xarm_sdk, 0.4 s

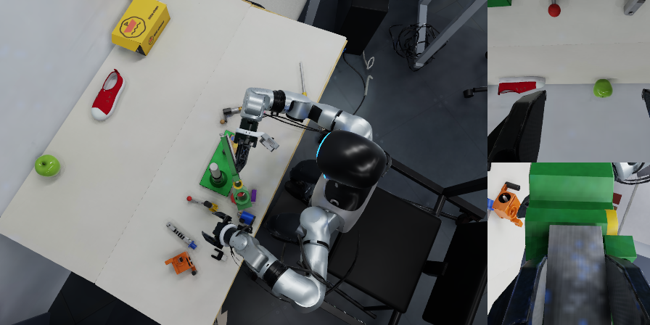R 263 100 277, -23 91 -35, -25 29 92, 32. L 270 272 166, 73 -2 -69, 1 100 -2, 58. Camera 156 274 1159, 11 -21 -97, -88 -47 0
right.set_servo_cartesian([263.1, 100.0, 276.5, 110.8, 9.4, -162.4])
right.set_gripper_position(338)
left.set_servo_cartesian([270.5, 271.5, 165.5, -178.6, 46.7, -179.3])
left.set_gripper_position(618)

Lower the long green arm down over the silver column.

right.set_servo_cartesian([261.9, 99.9, 284.7, 108.7, 9.5, -162.8])
right.set_gripper_position(0)
left.set_servo_cartesian([270.5, 271.7, 165.6, -178.6, 46.7, -179.2])
left.set_gripper_position(623)
